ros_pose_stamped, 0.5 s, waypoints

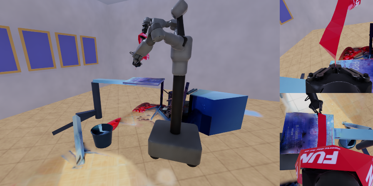R 486 -193 421, 14 38 -92, 99 -4 13, 2. L 479 56 155, 34 -84 -42, -93 -24 -28, 2. Camera -22 1561 311, 28 -92 -29, -96 -29 -2
right_pose: {position: {x: 0.4859, y: -0.1930, z: 0.4209}, orientation: {x: -0.697, y: -0.687, z: -0.186, w: 0.088}}
right_gripper: {position: 0.0023}
left_pose: {position: {x: 0.4789, y: 0.0562, z: 0.1553}, orientation: {x: 0.616, y: -0.575, z: 0.489, w: 0.225}}
left_gripper: {position: 0.0023}

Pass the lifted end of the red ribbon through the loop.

right_pose: {position: {x: 0.5027, y: -0.2145, z: 0.3859}, orientation: {x: -0.471, y: -0.855, z: -0.214, w: -0.047}}
right_gripper: {position: 0.0000}
left_pose: {position: {x: 0.4801, y: 0.0602, z: 0.1547}, orientation: {x: 0.616, y: -0.577, z: 0.494, w: 0.209}}
left_gripper: {position: 0.0000}
